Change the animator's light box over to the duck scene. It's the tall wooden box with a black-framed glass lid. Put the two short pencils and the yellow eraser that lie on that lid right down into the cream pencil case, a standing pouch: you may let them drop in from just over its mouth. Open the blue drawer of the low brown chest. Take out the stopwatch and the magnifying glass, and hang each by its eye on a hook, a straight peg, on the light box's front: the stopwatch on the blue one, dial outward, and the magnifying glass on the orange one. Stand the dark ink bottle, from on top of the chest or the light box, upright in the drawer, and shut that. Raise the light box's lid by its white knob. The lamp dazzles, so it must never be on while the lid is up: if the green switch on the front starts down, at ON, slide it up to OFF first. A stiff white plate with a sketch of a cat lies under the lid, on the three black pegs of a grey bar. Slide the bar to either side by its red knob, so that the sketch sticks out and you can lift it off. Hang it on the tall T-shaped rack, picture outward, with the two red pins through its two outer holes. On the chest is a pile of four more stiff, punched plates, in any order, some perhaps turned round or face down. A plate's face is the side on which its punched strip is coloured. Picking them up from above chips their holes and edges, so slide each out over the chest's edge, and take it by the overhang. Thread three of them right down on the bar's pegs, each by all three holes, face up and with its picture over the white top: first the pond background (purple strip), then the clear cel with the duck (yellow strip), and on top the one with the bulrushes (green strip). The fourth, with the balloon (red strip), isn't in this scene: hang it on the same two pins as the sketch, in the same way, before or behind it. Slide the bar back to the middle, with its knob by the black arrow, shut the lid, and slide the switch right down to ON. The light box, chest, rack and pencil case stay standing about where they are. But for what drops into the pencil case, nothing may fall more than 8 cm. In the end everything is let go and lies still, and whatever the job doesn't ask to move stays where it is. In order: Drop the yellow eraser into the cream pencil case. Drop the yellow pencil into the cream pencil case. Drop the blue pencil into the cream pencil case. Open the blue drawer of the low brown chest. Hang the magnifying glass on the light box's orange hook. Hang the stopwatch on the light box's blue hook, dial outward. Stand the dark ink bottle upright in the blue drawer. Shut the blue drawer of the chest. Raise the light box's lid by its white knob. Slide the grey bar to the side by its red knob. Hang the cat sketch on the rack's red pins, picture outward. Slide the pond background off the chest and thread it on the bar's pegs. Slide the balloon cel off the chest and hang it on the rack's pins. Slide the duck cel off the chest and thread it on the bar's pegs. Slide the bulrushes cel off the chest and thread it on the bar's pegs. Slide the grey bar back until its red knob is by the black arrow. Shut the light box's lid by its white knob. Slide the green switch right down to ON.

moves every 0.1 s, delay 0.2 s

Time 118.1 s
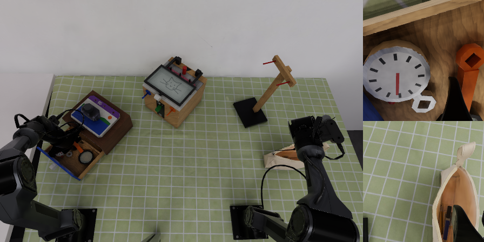C564 R623671310558581510517500401022 L412709320515598516568478570029

hold
L500501499501500501491
L500501499501500501491
L500501500500500500484
L501501499499500500486
L501501499499500500489
L501501499499500500490
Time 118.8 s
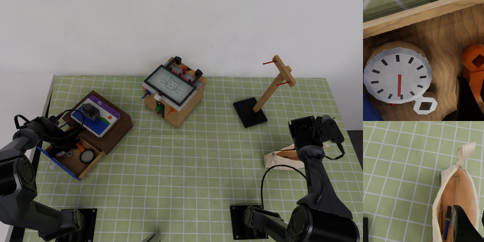C564 R623671310558581510517500401022 L411709321514597517568478570014

L501501499499500500494
L501501499499500500494
L501501498499500500494
hold
hold
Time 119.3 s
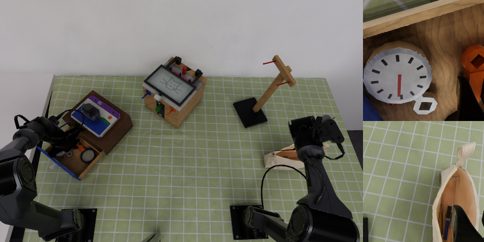C564 R623671310558581510517500401022 L411709321514597517568478570013

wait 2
L500493499
L500484499
L500480500
L500477502501501500490
L499479503
L499481502
L499484502
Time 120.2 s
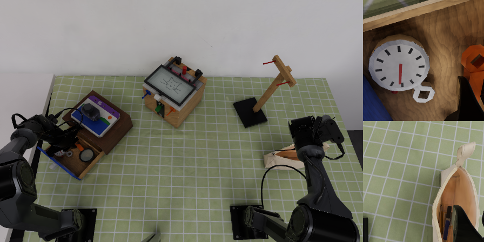C564 R623671310558581510517500401022 L412705320514597517568478570013

L499486502
L499488502
L499489502
L499490502
L499491502
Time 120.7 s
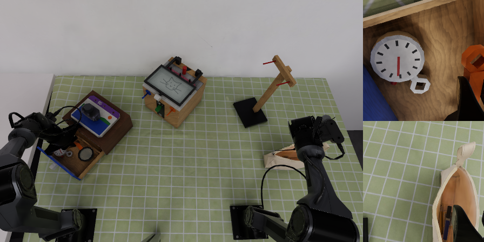C564 R623671310558581510517500401022 L412702320515597517568478569013

L499491502
L499491502
L499493502
L499495501
L499495501
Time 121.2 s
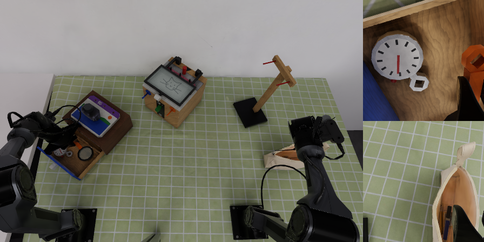C564 R623671310558581510517500401022 L412701321515597517568478569013

L499495501
L499495501
L499495501
L499495501
L499496501
L499498501
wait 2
